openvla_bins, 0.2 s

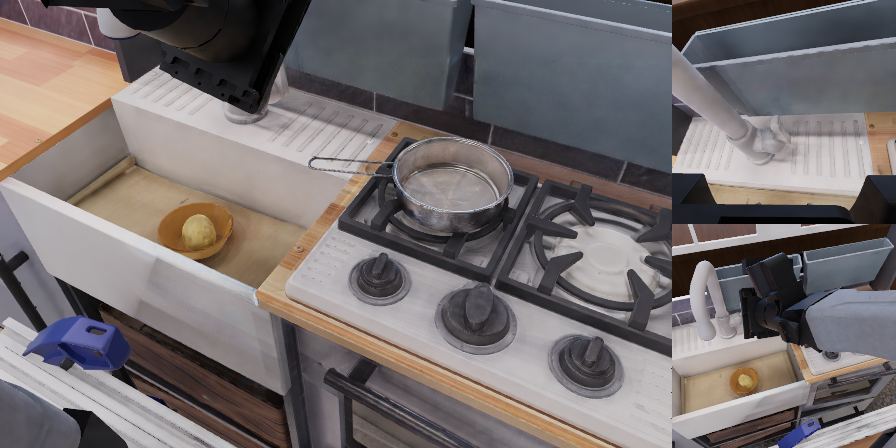R -85 -115 509, 19 -10 98, 89 44 -13, 39. Camera 351, -3 -71 -70

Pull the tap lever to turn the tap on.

135 106 137 135 139 123 128
